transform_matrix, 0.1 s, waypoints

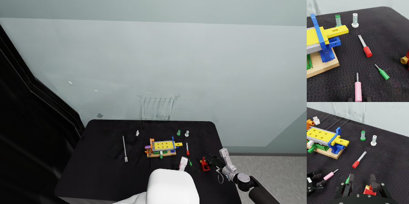R 402 -317 193, 75 46 -47, 52 -85 0, 33. L 374 -145 33, 73 -21 -65, -28 -96 0, 30. Camera -79 65 1197, 70 2 -71, 5 -100 3
right matrix: 0.401 0.522 0.753 0.402 0.242 -0.853 0.462 -0.317 0.883 -0.003 -0.469 0.193; gripper: 0.033
left matrix: 0.623 -0.276 0.732 0.374 -0.176 -0.961 -0.212 -0.145 0.762 0.003 -0.647 0.033; gripper: 0.030

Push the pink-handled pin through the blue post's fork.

right matrix: 0.401 0.522 0.753 0.402 0.243 -0.853 0.462 -0.317 0.883 -0.002 -0.469 0.193
left matrix: 0.615 -0.277 0.738 0.385 -0.182 -0.961 -0.209 -0.146 0.767 -0.006 -0.641 0.025
